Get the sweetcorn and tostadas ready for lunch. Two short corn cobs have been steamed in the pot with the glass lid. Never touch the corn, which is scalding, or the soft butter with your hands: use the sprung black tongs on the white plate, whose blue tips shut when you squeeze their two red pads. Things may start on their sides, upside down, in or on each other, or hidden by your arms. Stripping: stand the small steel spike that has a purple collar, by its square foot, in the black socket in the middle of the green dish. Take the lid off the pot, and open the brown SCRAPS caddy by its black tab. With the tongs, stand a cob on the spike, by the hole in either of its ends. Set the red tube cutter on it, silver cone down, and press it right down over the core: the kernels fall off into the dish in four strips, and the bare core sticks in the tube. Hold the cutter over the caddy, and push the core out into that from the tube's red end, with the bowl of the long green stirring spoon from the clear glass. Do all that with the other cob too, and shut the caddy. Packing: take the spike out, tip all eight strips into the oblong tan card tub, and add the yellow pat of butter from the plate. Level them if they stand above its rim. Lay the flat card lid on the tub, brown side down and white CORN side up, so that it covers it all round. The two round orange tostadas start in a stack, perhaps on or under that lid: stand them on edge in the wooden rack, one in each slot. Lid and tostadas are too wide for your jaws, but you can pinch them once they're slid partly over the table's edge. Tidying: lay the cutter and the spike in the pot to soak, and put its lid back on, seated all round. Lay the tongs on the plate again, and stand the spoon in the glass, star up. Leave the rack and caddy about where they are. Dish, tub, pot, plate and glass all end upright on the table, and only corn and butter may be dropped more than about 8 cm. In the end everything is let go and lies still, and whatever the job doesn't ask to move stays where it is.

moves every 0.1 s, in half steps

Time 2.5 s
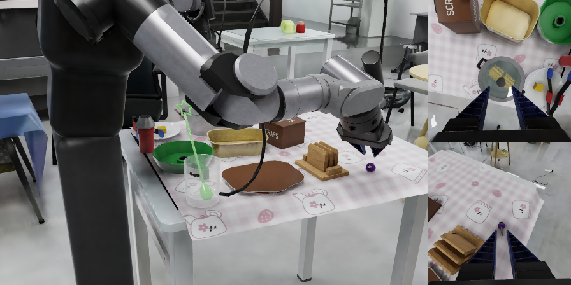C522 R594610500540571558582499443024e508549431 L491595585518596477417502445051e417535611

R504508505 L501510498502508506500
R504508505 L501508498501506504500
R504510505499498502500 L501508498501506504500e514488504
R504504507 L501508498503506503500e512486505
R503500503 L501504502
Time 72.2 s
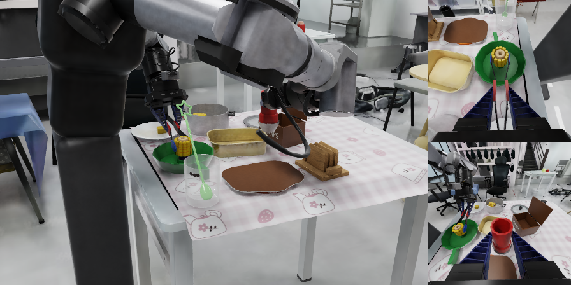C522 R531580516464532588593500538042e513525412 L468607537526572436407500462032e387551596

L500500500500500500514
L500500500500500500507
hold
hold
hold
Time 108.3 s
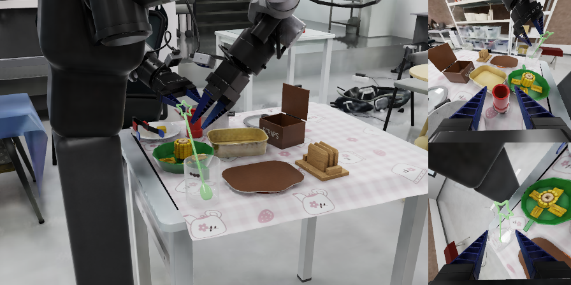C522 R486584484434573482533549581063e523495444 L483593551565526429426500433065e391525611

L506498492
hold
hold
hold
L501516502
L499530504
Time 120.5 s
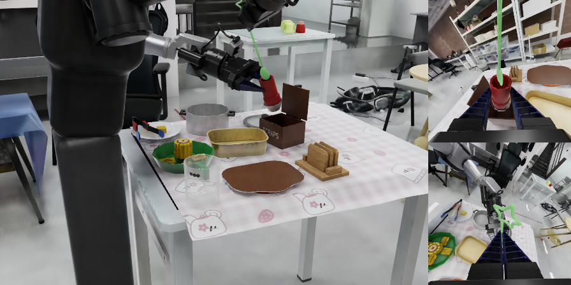C522 R521540553472552581578463551004e521490433 L537580556571514431431532435042e423548604

R512538505
R512540505
R514542504
R514542504
R514542506
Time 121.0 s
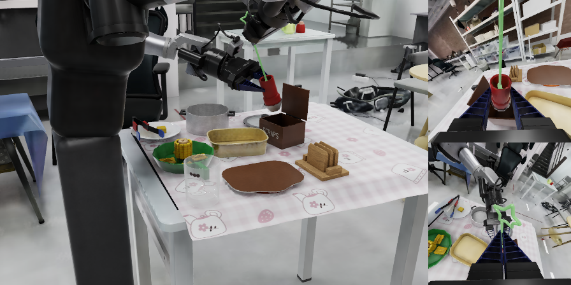C522 R524550555472552580578463551004e522496436 L537580556571514431431532435042e423548604

R514542506
R514540506
R514540506
R507522504
R502506501
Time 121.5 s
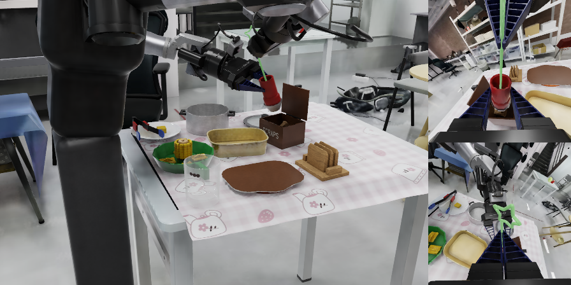C522 R527559556472552580578464551004e523500438 L537580556571514431431532435042e423548604

R491472496
R481446493
R470414488
R462398484
R460388484
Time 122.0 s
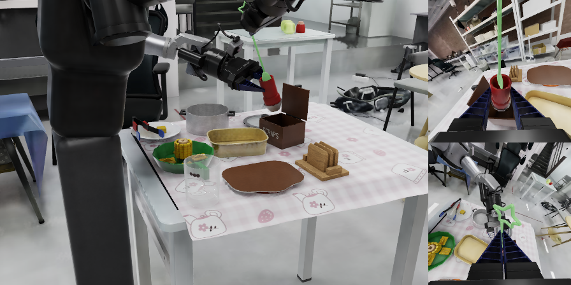C522 R521540553472552581579464550004e521490433 L537580556571514431431532435042e423548604

R460390484
R475434492
R489480499
R498502499
hold
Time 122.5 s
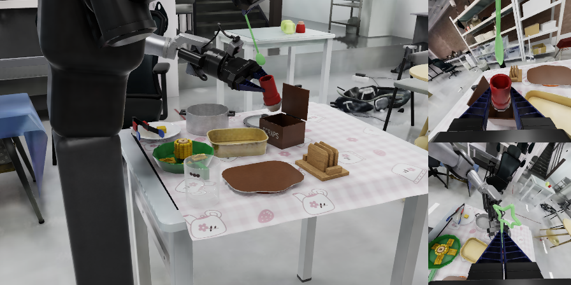C522 R517529551472552581578463551004e518483431 L537580556571514431431532435042e423548604

hold
hold
hold
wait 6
L490500486499504502490e499498502
L456502446500518506490e492488508
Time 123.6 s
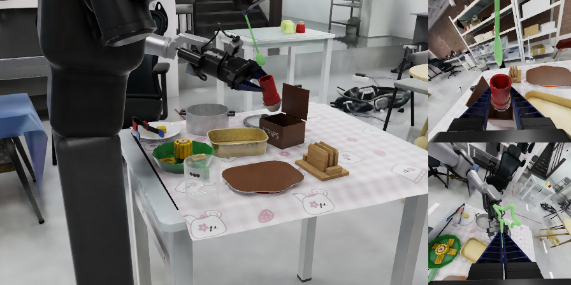C522 R517529551472552580578464551004e518483431 L535580553569514429429531437042e422547604

L405506398500538515490e486476518
L355512368498550521490e480466524
L321512365499554527490e477458527
L299510376497554534490e474456526
L305502399497548532490e477460521
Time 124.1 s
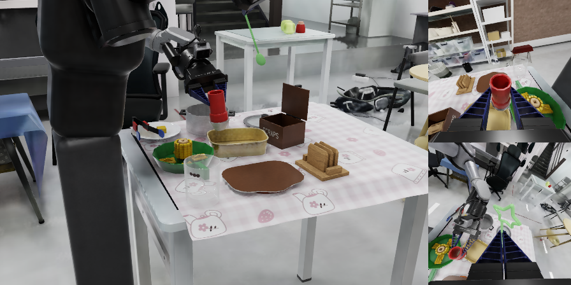C522 R517529551472552580578464551004e518483431 L494582523528524407404509473042e417538610

L336498428497538526490e482468516
L395494459498524515490e488478510
L458496485500510506490e497492503
L491500496
hold
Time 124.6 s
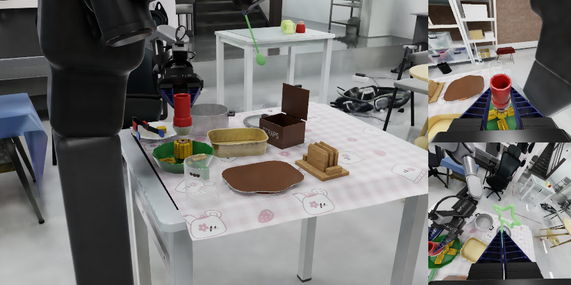C522 R517529551472552580578464551004e518483431 L476582516512525404401499487042e415534612

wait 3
L498504499
L498510501
L501520502
L500524500
L498524501
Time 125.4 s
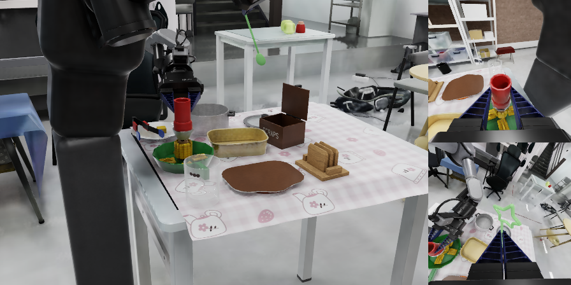C522 R517529551472552580578464551004e518483431 L476585515512525404401500487042e415536611

L499524502
L501526502
L500526500
L497532503
L499524502
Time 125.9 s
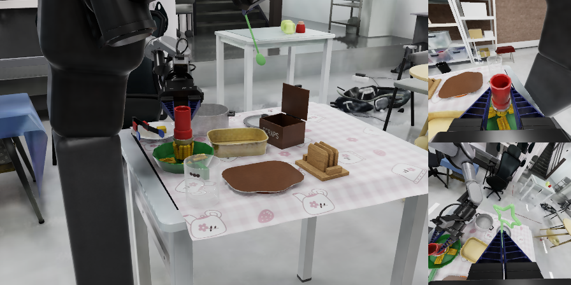C522 R517529551472552580578464551004e518483431 L476591515512525404401500487042e416540609

L499526502
L499526502
L498524501
L498524501
L498526501
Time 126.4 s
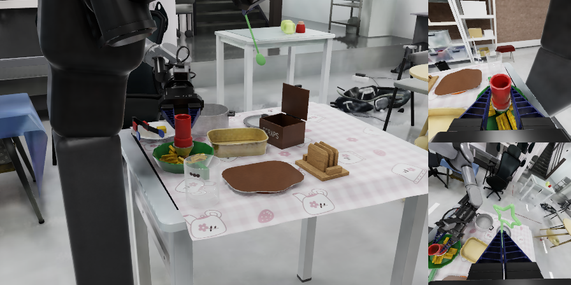C522 R517529551472552580578464551004e518483431 L476596515512525404401500487042e416543607

L498526501
L499518502
L499508502
L498490501
L498474501
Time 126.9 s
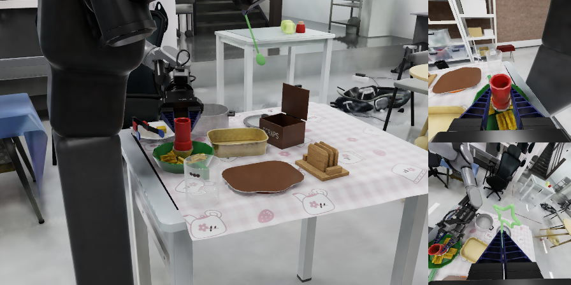C522 R517529551472552580578464551004e518483431 L476598515512525404401499487042e416543607

L500450500
L502432499
L502416499
L500408500
L500444500
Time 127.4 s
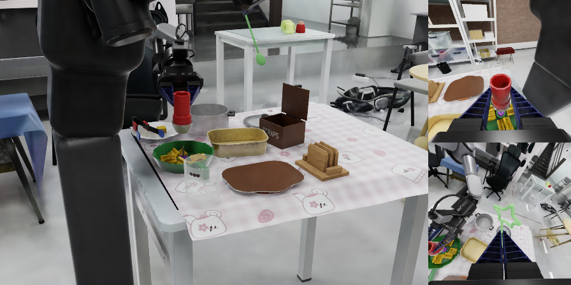C522 R517529551472552580578464551004e518483431 L476581516512525404401498487042e415533612

L499484498
hold
hold
L530508504504494491490e503510497
L613522518512478468490e514540484
L706528546517456443490e526572466
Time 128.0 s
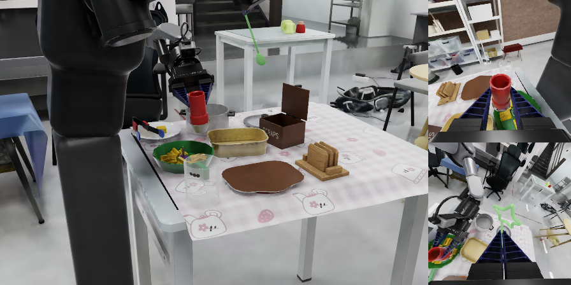C522 R517529551472552580578464551004e518483431 L492582518527527408404518477042e417538610

L758516581521440434490e530588450
L749504611521432440490e529586442
L699496618516438454490e524570445
L616502588512458476490e514544461
L544502539504482493490e504516484
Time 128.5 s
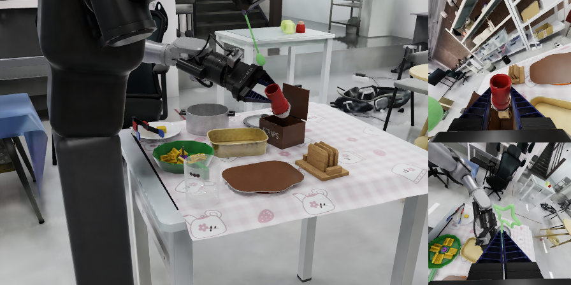C522 R517529551472552580578464551004e518483431 L540582540574519436439557445042e423555598

L509500510
hold
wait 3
R501502496e501502498
R503508487501494496496e500506492
R503516472502488493496e500512484
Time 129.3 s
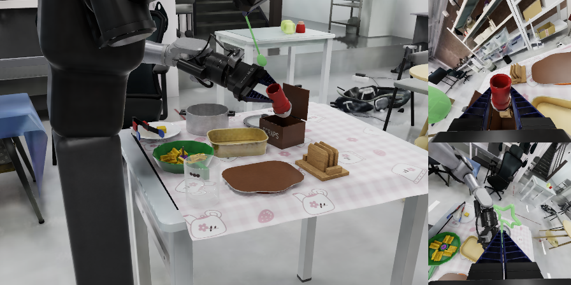C522 R517530549470553580575461554004e518484429 L541583541575519437439557445042e423555598

R504522462502486491496e499516475
R505526451501482489496e498520469
R499528446503478489496e497520466
R501528444505480488496e494520462
R498526440507478488496e491520461
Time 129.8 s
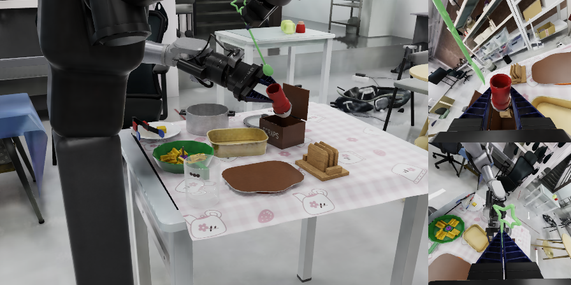C522 R517537536462554575558451565004e517488422 L541583541575519437439557445042e423555598

R492522442507478490496e490518465
R494520448508480492496e491516469
R492514457508482492496e491512476
R495510468505488495496e493510481
R497504482503494497496e495506489
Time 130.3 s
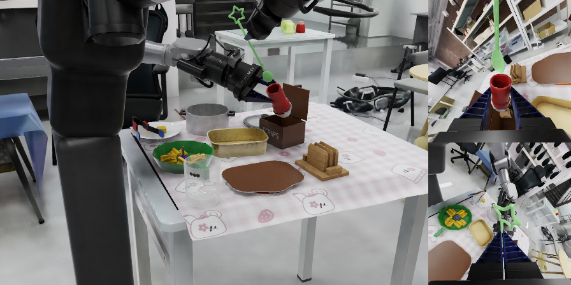C522 R516541525455554571543443570004e515491415 L541583541575519437439557445042e423555598

R498502492e498502494
hold
hold
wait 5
R505506503
R507510504
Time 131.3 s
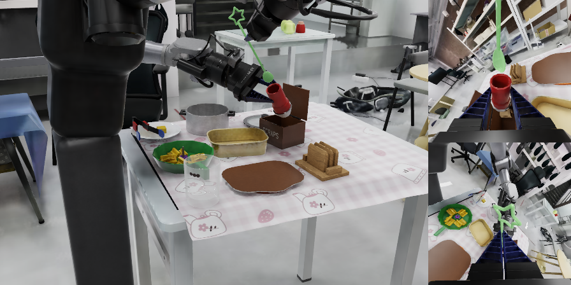C522 R516542524455553572542442570004e515492414 L541583541575519437439557445042e423555598

R510518507
R511522509
R513526509
R515526510
R516530512
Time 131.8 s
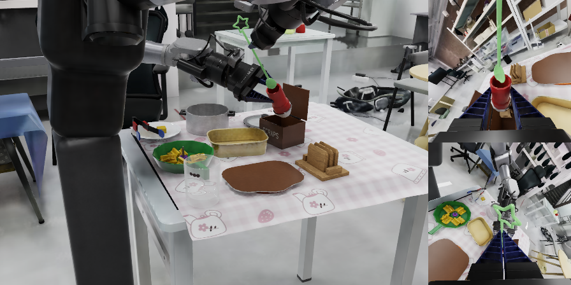C522 R519547527455553572542442570004e517495418 L541583541575519437439557445042e423555598

R516530512
R516532512
R518532514
R519534515
R519536515
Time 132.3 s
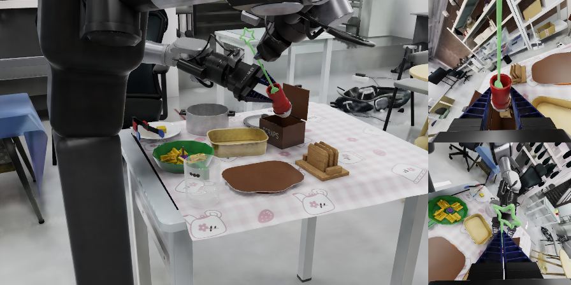C522 R523555531455553572542442570004e520500423 L541583541575519437439557445042e423555598

R516536514
R518536514
R518536514
R518538514
R512522507
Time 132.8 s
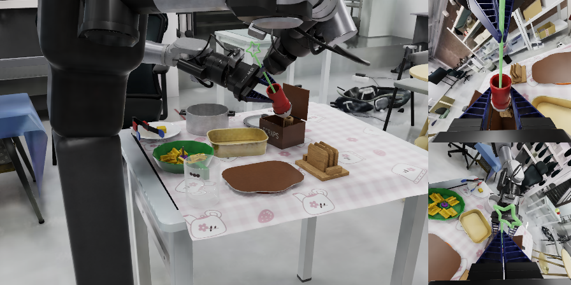C522 R527563534455553572542442570004e522504428 L541583541575519437439557445042e423555598

R505508503
R489478489
R475454478
R462424467
R452406462
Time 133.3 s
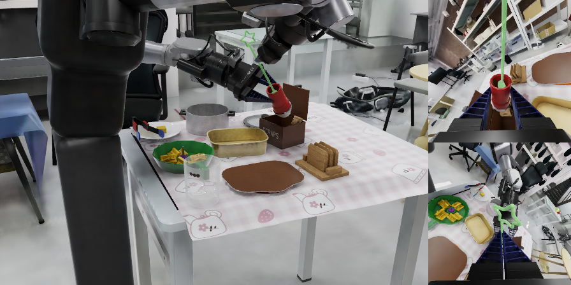C522 R522553528455553572543443570004e519499421 L541583541575519437439557445042e423555598

R449400460
R447402459
R467442478
R489482497
hold
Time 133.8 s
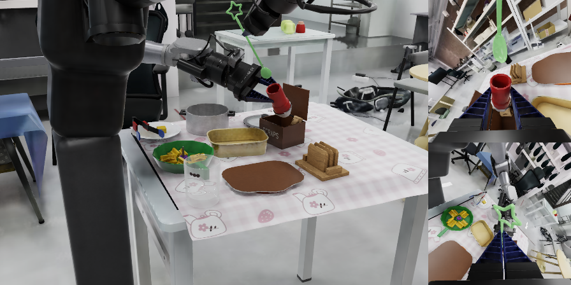C522 R514538522455553572543442570004e513490412 L541583541575519437439557445042e423554598

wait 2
L495500497505504496490e499498502
L483504492523514492490e499486513
L466510489543526484490e501468527
L449514489562538476490e500452537
L432526496575548473490e499440542
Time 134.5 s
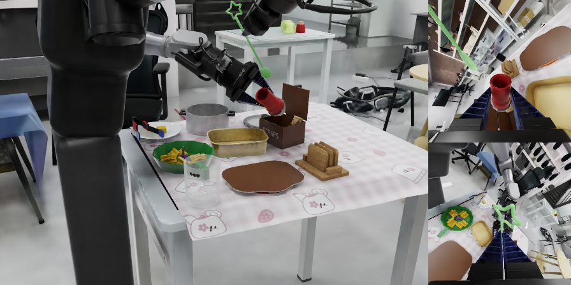C522 R514538522455553572542442570004e513490412 L532586539563534430441580485042e423547604

L421534514585558470490e498428544
L408544536591566470490e493418543
L403548562594570472490e489412541
L402546588593572476490e483408534
L405538606588572481490e478408527
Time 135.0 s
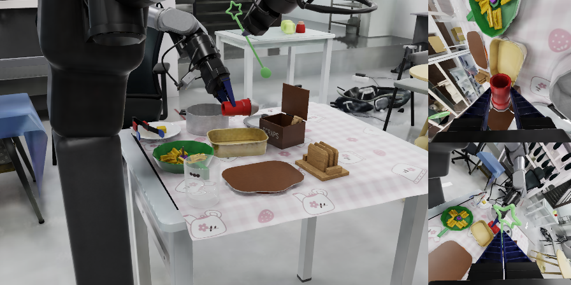C522 R514538522455553572542442570004e513490412 L507598555535577447486560579042e420526614

L411526619582568487490e474412520
L418514623574562492490e470418513
L429502616563552497490e471428506
L440494598550542500490e474442503
L457490575538532502490e479458500
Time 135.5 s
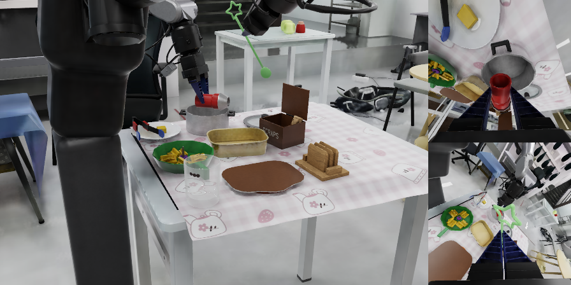C522 R514538522455553572542442570004e513490412 L488600583522597486534506594042e414507617

L475494544521518502490e487476499
L492498517508506500490e496490499
L498500507
hold
hold
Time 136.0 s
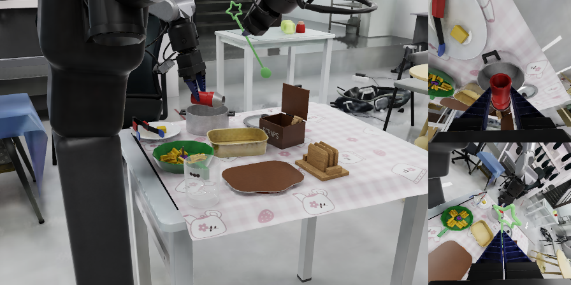C522 R514538522455553572542442570004e513490412 L486599587521597491539500592042e412505616

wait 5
L498526501
L496548501
L491540498
L496532501
L500534500
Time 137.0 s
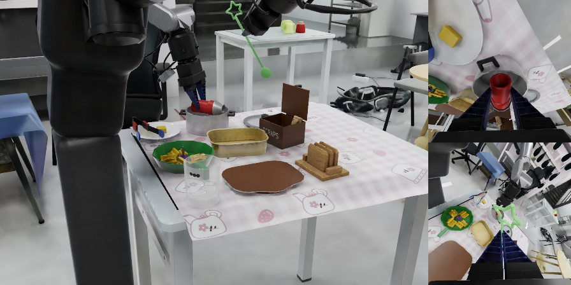C522 R514538522455553572542442570004e513490412 L486608588522597492539499592042e413509617

L496534499
L498528501
L498522501
L498518499
L500516500
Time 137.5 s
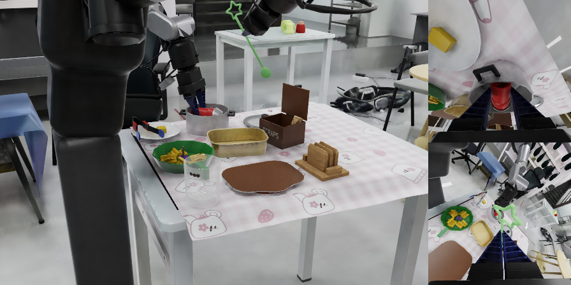C522 R514538522455553572542442570004e513490412 L486613587521597491539500592042e414513616

L500514500
L498512501
L498512499
L498512499
L499510498
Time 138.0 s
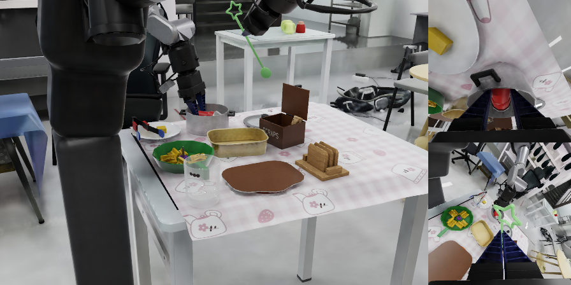C522 R514538522455553572542442570004e513490412 L486616587521597491539500592042e415515616

L500506500
hold
hold
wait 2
R507510504498498499496e507502510
R524534518493494491496e520508536
